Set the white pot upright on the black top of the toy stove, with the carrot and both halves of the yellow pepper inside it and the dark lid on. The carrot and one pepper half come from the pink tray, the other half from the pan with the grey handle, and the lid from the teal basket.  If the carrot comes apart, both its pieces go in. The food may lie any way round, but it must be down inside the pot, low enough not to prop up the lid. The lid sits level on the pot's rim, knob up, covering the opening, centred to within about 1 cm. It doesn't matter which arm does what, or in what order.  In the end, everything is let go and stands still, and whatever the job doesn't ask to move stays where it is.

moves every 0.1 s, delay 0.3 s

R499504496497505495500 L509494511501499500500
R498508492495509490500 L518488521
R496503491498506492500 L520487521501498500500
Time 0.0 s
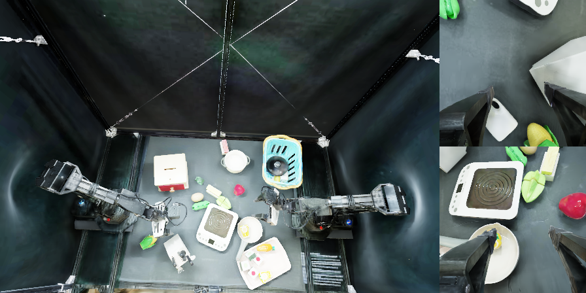C563 R551776313422562507522517596061 L462793296546588485511478403062

R494500492499504494500 L522485522501498500490
R494500493498507493500 L525483523502499500490
R493500491496508492500 L528482528502498500494
R494501490496508492500 L530483529502499500493
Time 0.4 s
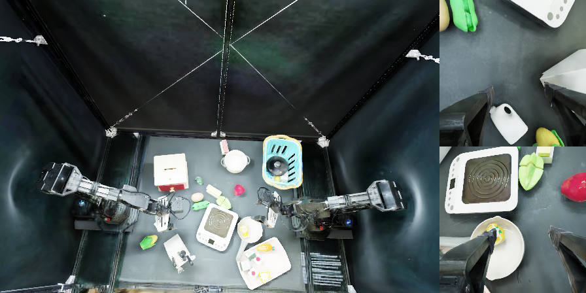C563 R552780311430571510534521592061 L466791302545588487513480403060

R494501490495509492500 L532484530502499500494
R494501490495509492500 L532484530503499499500
R494501490495509492495 L533486529503499499500
R494501490495509492495 L534489529503499499500
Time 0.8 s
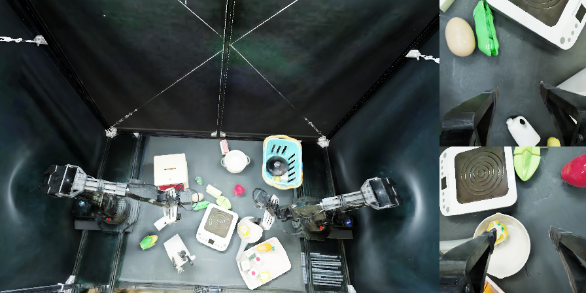C563 R551782309440579513547521586061 L474786311544589490514482403048

R494501489495509492500 L535490530503498500500
R494501489495509492500 L535492530502498499494
R494502489495508492500 L536494529503499499494
R494501489495508492500 L536494530503499499500
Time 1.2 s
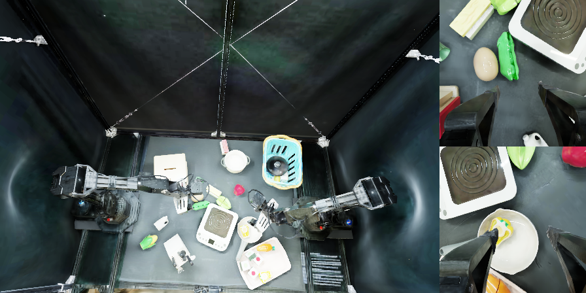C563 R550785306452586515559520578057 L485783321543590494517486402047

R494501489494509492500 L536494528503500499500
R494501489494509492500 L536495529503500499500
R494501489494509492500 L537495529503499499500
R494501490495510492500 L537495529504499499494
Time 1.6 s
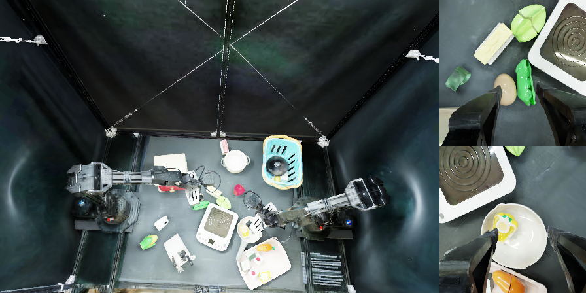C563 R550787303463592514569517570057 L495783330542591497519488403041

R493500490495510492500 L537494529504499498494
R494501489495509492500 L536493529503499498500
R494501490494509493495 L536493530503499498500
R494501491494510492495 L536492531504499499500
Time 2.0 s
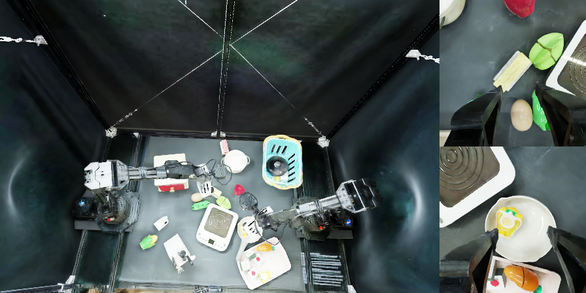C563 R549790299477597511580512559057 L507784340540592500520491402037

R494501491494510492500 L536492529504500499500
R494500492494510492500 L536491529504499498494
R494500492495510493500 L535491528503499498494
R494499494495509494500 L532490526503499498500
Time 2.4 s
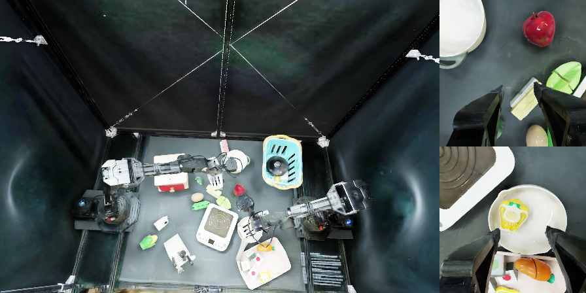C563 R548792295490599506587506549053 L519785350539592504522494403036

R494498495496507496500 L525489520503499498500
R494496498498504499500 L521488517503499497500
R495494500 L519486515502499497500
R496493501 L517487513502499497500
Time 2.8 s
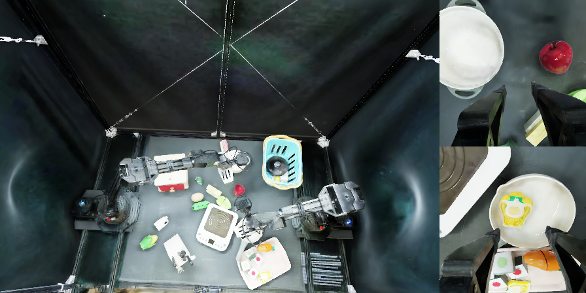C563 R548794292501600500592499538053 L529786358538592506523497403030

R496494501 L514486512502499497500
R496494501 L513486510502500497500
R496494501 L511485509502500497500
R496494501 L510485508502500497500
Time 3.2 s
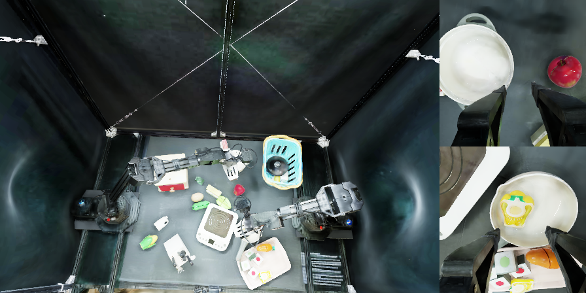C563 R548795292502600499593498536053 L534787362537592508524499403030

R497495501 L510485508502499497500
R498496501 L511485507502499496500
R498496500 L509484507501500496500
L506485506501500497500
